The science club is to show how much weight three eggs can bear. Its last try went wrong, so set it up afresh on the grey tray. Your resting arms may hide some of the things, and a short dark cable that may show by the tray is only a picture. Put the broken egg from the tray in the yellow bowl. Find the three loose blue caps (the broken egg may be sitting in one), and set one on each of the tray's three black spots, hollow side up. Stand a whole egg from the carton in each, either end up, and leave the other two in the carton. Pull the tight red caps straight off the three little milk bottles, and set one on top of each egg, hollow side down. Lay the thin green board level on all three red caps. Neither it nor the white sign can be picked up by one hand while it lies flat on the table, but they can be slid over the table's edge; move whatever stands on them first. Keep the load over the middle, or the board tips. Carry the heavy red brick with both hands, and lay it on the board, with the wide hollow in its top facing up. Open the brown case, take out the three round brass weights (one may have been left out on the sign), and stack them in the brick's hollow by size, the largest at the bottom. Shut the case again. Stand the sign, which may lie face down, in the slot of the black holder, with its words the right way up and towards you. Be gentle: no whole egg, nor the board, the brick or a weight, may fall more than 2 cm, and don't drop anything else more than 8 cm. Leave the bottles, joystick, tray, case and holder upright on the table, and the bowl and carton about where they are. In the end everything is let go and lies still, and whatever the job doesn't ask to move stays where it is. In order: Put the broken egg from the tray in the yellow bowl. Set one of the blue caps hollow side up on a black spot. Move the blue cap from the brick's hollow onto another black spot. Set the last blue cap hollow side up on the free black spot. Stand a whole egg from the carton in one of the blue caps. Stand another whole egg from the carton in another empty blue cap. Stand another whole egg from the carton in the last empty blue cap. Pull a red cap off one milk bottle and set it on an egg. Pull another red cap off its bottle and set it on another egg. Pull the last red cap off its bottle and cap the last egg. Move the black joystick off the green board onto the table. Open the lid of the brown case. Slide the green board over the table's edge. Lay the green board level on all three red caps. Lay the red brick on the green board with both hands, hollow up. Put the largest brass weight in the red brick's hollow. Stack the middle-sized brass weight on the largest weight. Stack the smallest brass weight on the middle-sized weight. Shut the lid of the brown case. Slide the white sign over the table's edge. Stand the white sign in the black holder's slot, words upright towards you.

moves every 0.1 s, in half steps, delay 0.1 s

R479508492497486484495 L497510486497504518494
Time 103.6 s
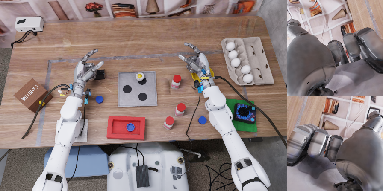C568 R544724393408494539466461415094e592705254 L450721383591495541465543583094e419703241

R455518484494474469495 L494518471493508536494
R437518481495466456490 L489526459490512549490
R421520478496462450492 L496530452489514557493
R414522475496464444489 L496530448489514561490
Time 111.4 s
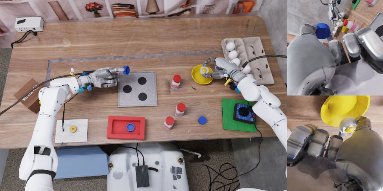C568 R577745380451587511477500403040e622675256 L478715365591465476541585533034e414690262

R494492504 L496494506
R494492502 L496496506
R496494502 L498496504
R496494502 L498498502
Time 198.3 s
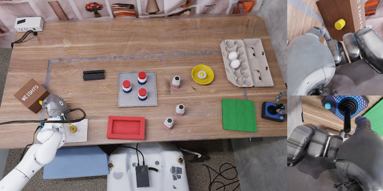C568 R654735332482598503482500402037e631666228 L383755334415553508504492600000e387673218

R448454520 L466482529
R406480525496498504500 L476462520
R383494533494498506500 L479442516e492484497
R387512529487498511508 L476428522e494484496
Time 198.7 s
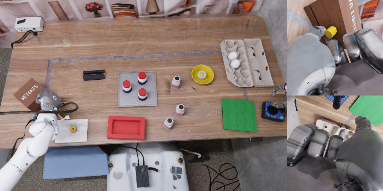C568 R643730337481598502481499402037e632664223 L378751338415553507503492600000e386671220

R404524521483500517508 L470426528
R418560520479500516507e495518544 L461428535
R416588522477500516500e487530557 L457430539
R430588517481502515500 L448440544e503506518
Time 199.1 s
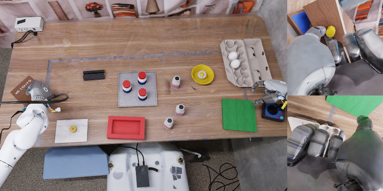C568 R622740342468594489481483403046e631667229 L371738343416553507504493600000e384667222

R449574512487500511500 L442444548e506518523
R475542508494500506500 L438456551
R492514505 L434462553
L436476553
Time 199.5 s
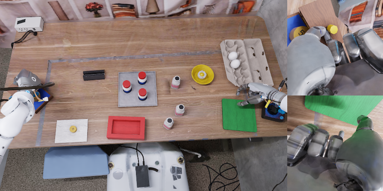C568 R615749343464592484482476404046e629671235 L361731351415553508504492600000e384668226

L438488551e510516549
Re496512498 L442498546e512520549
Re494512498 L449502542
L494496506
